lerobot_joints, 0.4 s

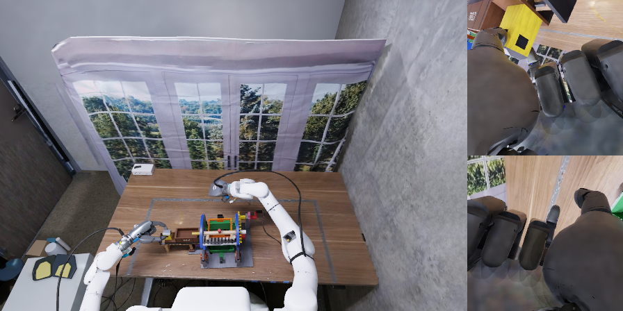R joints -2 -20 -43 -78 -68 49 33, 636 38 212, 46 -19 -87, -54 -83 -11, 27, tips -72 -143 226, -69 -178 227, -35 -148 128, -15 -150 123, 1 -156 117. L joints 73 48 -12 -83 -6 -41 -31, 448 306 166, 1 -78 -63, 100 2 -1, 28, tips -57 152 219, -57 189 220, -27 155 120, -5 155 118, 13 161 109. Camera -129 -55 1312, 70 1 -71, 1 -100 -1
{"right_j1.pos": -1.8, "right_j2.pos": -20.4, "right_j3.pos": -43.2, "right_j4.pos": -78.4, "right_j5.pos": -68.0, "right_j6.pos": 48.8, "right_j7.pos": 32.9, "right_grip.pos": 28, "right_thumb_x.pos": -71.7, "right_thumb_y.pos": -143.4, "right_thumb_z.pos": 226.0, "right_index_x.pos": -69.5, "right_index_y.pos": -177.6, "right_index_z.pos": 227.1, "right_middle_x.pos": -34.6, "right_middle_y.pos": -147.5, "right_middle_z.pos": 128.2, "right_ring_x.pos": -14.8, "right_ring_y.pos": -149.8, "right_ring_z.pos": 122.6, "right_little_x.pos": 1.1, "right_little_y.pos": -155.9, "right_little_z.pos": 117.4, "left_j1.pos": 72.9, "left_j2.pos": 47.6, "left_j3.pos": -12.4, "left_j4.pos": -82.5, "left_j5.pos": -6.1, "left_j6.pos": -41.2, "left_j7.pos": -30.8, "left_grip.pos": 30, "left_thumb_x.pos": -57.3, "left_thumb_y.pos": 151.7, "left_thumb_z.pos": 219.5, "left_index_x.pos": -57.1, "left_index_y.pos": 189.3, "left_index_z.pos": 220.5, "left_middle_x.pos": -27.2, "left_middle_y.pos": 155.2, "left_middle_z.pos": 119.8, "left_ring_x.pos": -5.1, "left_ring_y.pos": 154.7, "left_ring_z.pos": 117.7, "left_little_x.pos": 13.2, "left_little_y.pos": 160.9, "left_little_z.pos": 109.0}

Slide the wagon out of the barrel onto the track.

{"right_j1.pos": -1.8, "right_j2.pos": -20.4, "right_j3.pos": -43.2, "right_j4.pos": -78.4, "right_j5.pos": -68.0, "right_j6.pos": 48.8, "right_j7.pos": 32.9, "right_grip.pos": 29, "right_thumb_x.pos": -71.7, "right_thumb_y.pos": -143.4, "right_thumb_z.pos": 225.9, "right_index_x.pos": -69.3, "right_index_y.pos": -177.2, "right_index_z.pos": 226.9, "right_middle_x.pos": -34.6, "right_middle_y.pos": -147.7, "right_middle_z.pos": 128.1, "right_ring_x.pos": -14.8, "right_ring_y.pos": -149.8, "right_ring_z.pos": 122.6, "right_little_x.pos": 1.1, "right_little_y.pos": -156.0, "right_little_z.pos": 117.4, "left_j1.pos": 71.6, "left_j2.pos": 48.1, "left_j3.pos": -12.3, "left_j4.pos": -79.6, "left_j5.pos": -7.1, "left_j6.pos": -43.1, "left_j7.pos": -32.4, "left_grip.pos": 23, "left_thumb_x.pos": -57.5, "left_thumb_y.pos": 151.3, "left_thumb_z.pos": 219.6, "left_index_x.pos": -57.2, "left_index_y.pos": 189.4, "left_index_z.pos": 220.5, "left_middle_x.pos": -27.1, "left_middle_y.pos": 155.1, "left_middle_z.pos": 119.9, "left_ring_x.pos": -5.1, "left_ring_y.pos": 154.7, "left_ring_z.pos": 117.7, "left_little_x.pos": 13.2, "left_little_y.pos": 161.0, "left_little_z.pos": 108.8}
